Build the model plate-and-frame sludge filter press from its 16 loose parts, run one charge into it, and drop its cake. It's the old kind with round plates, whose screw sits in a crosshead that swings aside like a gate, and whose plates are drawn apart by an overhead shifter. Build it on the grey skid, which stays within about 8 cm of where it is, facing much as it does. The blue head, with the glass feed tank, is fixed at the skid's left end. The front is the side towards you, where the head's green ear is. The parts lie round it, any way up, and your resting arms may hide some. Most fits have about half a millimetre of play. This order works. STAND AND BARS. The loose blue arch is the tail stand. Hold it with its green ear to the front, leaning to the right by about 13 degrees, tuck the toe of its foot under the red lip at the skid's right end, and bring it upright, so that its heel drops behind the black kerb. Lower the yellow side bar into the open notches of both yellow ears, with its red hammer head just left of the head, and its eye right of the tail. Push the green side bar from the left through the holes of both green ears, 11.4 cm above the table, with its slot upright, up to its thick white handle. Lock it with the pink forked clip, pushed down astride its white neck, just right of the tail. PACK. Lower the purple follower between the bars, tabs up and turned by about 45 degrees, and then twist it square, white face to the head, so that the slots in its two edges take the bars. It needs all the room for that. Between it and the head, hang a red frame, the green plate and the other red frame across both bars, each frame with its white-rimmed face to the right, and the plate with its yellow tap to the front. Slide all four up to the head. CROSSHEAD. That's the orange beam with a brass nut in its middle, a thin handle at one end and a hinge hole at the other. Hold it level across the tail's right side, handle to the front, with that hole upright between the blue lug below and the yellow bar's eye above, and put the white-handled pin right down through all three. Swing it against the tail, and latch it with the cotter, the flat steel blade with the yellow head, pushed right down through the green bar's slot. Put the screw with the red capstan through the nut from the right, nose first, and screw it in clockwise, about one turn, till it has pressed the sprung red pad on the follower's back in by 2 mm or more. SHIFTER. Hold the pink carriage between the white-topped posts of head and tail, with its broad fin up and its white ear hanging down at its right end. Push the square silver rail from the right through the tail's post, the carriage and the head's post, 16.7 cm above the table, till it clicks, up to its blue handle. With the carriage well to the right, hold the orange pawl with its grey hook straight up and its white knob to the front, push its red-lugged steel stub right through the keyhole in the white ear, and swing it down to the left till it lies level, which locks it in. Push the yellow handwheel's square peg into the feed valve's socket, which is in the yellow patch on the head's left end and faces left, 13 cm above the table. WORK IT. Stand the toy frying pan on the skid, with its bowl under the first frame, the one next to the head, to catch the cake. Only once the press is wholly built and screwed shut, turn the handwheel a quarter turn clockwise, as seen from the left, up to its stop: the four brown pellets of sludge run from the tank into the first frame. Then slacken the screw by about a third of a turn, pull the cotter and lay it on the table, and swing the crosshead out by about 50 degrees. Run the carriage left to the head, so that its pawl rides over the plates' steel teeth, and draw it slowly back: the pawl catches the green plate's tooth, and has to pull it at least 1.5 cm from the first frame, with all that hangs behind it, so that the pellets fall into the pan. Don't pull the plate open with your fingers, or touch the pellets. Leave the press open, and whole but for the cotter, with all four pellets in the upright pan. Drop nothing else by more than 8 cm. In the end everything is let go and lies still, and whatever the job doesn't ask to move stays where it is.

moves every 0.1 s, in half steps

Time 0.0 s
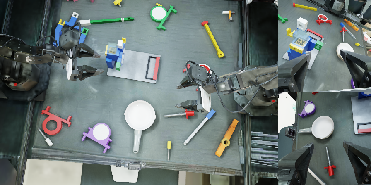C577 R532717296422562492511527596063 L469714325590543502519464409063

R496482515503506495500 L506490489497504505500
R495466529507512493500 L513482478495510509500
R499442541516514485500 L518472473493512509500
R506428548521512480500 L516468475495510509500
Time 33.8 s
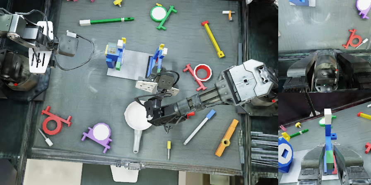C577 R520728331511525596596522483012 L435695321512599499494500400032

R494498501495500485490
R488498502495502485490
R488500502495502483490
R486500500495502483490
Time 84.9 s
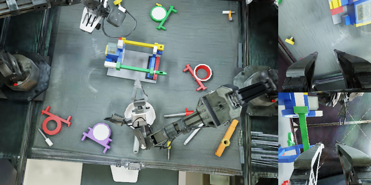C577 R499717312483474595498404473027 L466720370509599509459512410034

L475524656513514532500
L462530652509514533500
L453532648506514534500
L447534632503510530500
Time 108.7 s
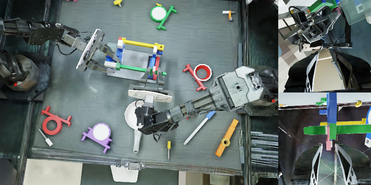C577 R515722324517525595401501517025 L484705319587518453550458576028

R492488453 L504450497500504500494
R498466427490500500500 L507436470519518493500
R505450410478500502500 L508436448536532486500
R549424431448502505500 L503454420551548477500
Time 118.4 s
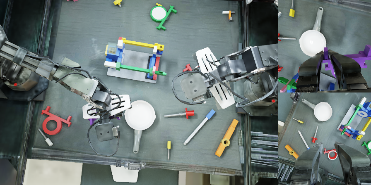C577 R533674293457590496466488593025 L485718281527594477406520474008

R400444523470568525500 L560424593462420476493
R409452525472562525500 L556422596460422476493
R421470523479546522500 L553420601459424474493
R426488520483536519500 L550418607459422472493
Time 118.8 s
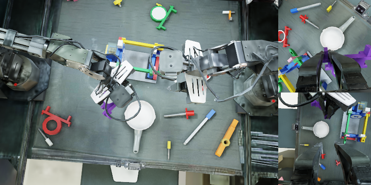C577 R518670295447585498501503600025 L495706296550583475433519429008

R446504515492520511500 L543414613457424473493
R462510512497510509500 L538412617457426471493
R480502511499504508500 L530414609461434472493
R489496510499502506500 L525420599465440473493
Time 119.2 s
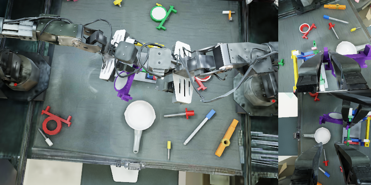C577 R512672296444583499506506600025 L502692314571568482472504404008

R498494511 L528428570472454478493
R500494510 L534438547479466481493
R500494510 L537448516489480486493
R499494508 L539462502496490490493
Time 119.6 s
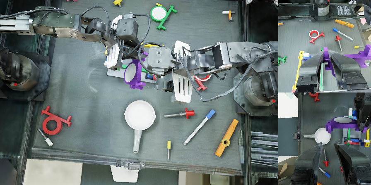C577 R512672296443582498506506600025 L506684321579560489491493401008

R499494508 L528480497501496494493
R501494506 L515486495
R501494504 L508490499
R502494502 L507490503
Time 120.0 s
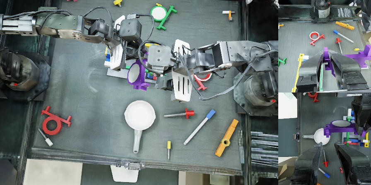C577 R512671297443582499507506600025 L509683320580559490492493401008

R502496500 L506490501
L506490501
L506490501
L504496499
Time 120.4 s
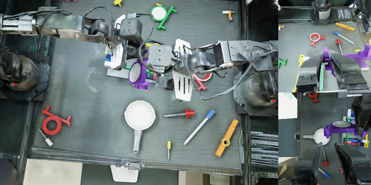C577 R512671297443582499507506600025 L509682320581558490492494400008

hold
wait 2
R492510499
R486518498
R478528500
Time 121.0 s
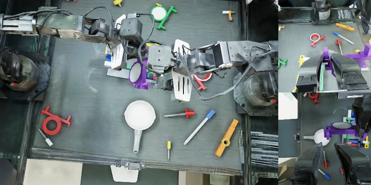C577 R511671297442581499507506600025 L510681320581558490492494400008

R475536498501502496500
R478534500
R480530499
R484526499
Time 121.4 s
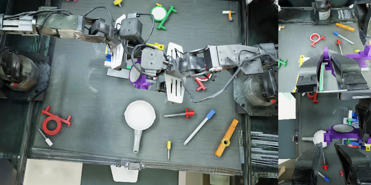C577 R508676297443582500507505600025 L510681320581558490492494400008

R486524498
R488522498
R490518500
R490516500
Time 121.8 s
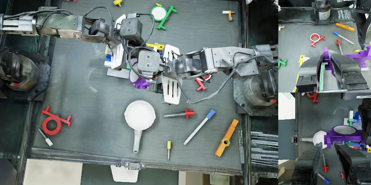C577 R506678297443582500507505600025 L510681320581558490492494400008

R488518500
R492516501
R494512501
R496508501
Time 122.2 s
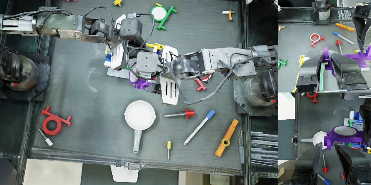C577 R505680297443582500507505600025 L510681320581558490492494400008

R496508501
R496508501
R498506500
hold
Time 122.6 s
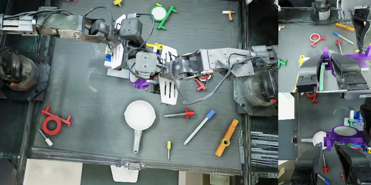C577 R505681297443582500507505600025 L510681320581558490492494400008

hold
hold
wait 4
R500500500500500500474
R500500500500500500474
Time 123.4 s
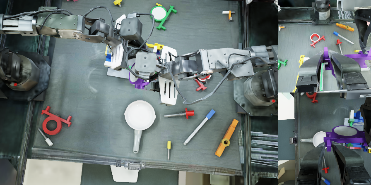C577 R505681297443582500508505600010 L510681320581558490492494400008

R500500500500498500487
R500500498500498500493
R500500498500500500493
R500500500500500500493
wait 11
L498500500500500500514
L500500502500500500511
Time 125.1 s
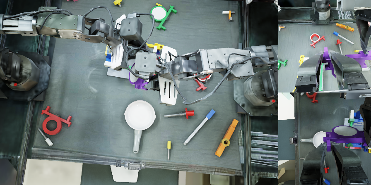C577 R505681297443582500508506600008 L510681320581558490492494400010

L500500500500500500508
hold
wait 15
L480486503
L462472504
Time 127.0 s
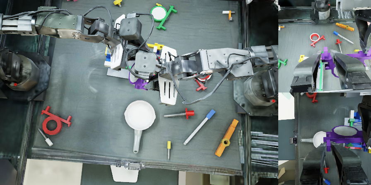C577 R505681297443583500508506600008 L508680320581558490492494401018

L430454507500500502500
L408450509
R498476490 L380492510504504524500
R499456482502498500493 L363538506507506543500
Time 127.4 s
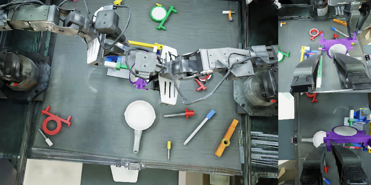C577 R505679297444583500508505600008 L492674320576564489490494401018

R501420467 L353572506511506557500
R504402453 L351578506512506559500
R518378452504496497493 L347576509512504561500
R529366455507496493493 L345572509512504563500
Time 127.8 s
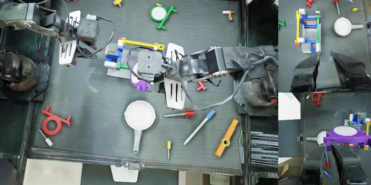C577 R507661291444583501506503600008 L466685322550586492489498401018

R510434511518490477493 L356560510511502557500
R484512565528486461493 L368550514511500553500
R465574607525486455493 L389540512509500543500
R462596624519490458493 L405532512508500537500
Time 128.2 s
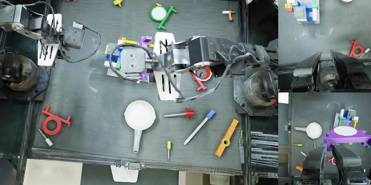C577 R506661298460591509496489599008 L446691324526596497488500401018

R470600625512488462493 L426524508505500530500
R479602621508484462493 L440520506504498526500
R498596622502478461493 L464516504503500518500
R515594627497474460493 L482514501502500510500
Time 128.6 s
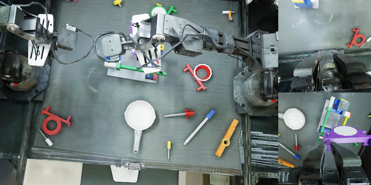C577 R502680322484598512478485596008 L436693325514599499489501401018

R554548609490458463493 L492512499501500506500
R588504589484444466493 L496512499
R561500526484444476493 L496512499
R524510474486448488493 L496512499
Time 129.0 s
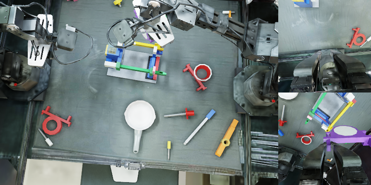C577 R511686336501600503448498585008 L435693325513599500489501401018

R481544446491466497493 L498510498
R460572444496484499493 L498506498
R467582459498494500493
R480588475
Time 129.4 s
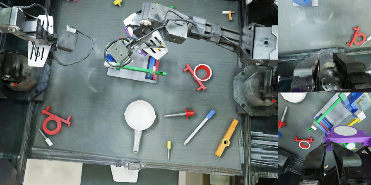C577 R506697329500600501438499579008 L435694325512599500489501401018

R494572487
R500556490
R504530489
R505508491
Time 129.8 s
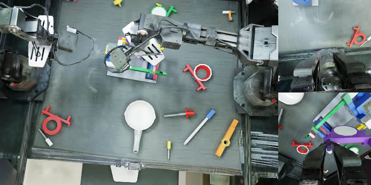C577 R505707329501600501438500579008 L435694325512599500489501401018

R504496489
R503492491
R504490489
R502492489
R503492491
